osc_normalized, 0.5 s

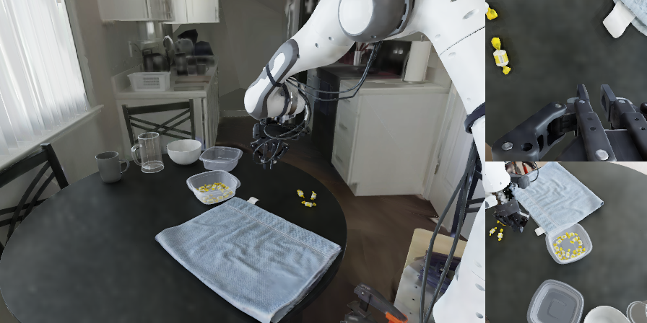R 617 -306 116, 8 -4 -100, 85 52 5, 20. Camera 125 546 562, 53 -75 -40, -82 -57 -2

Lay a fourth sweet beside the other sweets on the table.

[0.310, 0.179, 0.000, -0.015, -0.036, -0.013, 0.55]
